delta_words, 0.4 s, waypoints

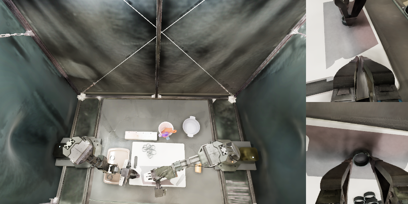R 24 1213 80, -1 100 -1, -99 -1 -12, 31. L -90 1218 81, 85 49 -17, -20 0 -98, 0. Camera 1234, 0 89 45, 100 0 0

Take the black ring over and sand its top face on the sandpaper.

R right 47 down 3 away 8 tipright 1 close 17 L left 3 down 4 away 1 tipaway 1 tipleft 1
